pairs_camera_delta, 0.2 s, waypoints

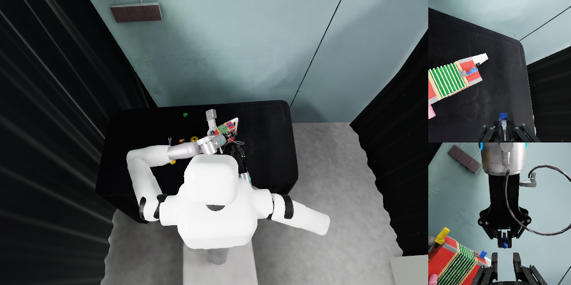R 112 23 1184, -22 -96 17, 77 -28 -58, 22. L 102 -49 1205, 52 -25 82, 78 -27 -57, 12. Camera 1278, 0 -48 -88

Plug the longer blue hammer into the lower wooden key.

R: position x=-1 y=-8 z=+1 rotation rx=+0.1 ry=+0.0 rz=+0.1 grip=+1 | L: position x=+0 y=+0 z=+0 grip=-12
